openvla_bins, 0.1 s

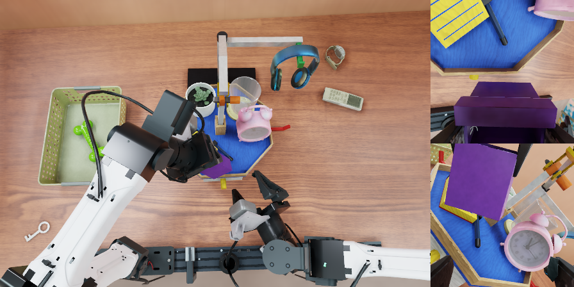R 71 92 691, -43 -79 44, 61 -62 -50, 74. L -14 43 676, 52 20 83, 81 -43 -40, 52. Camera 895, -1 -32 -95

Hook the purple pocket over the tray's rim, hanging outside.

135 121 129 127 142 126 203 122 129 126 133 124 141 30
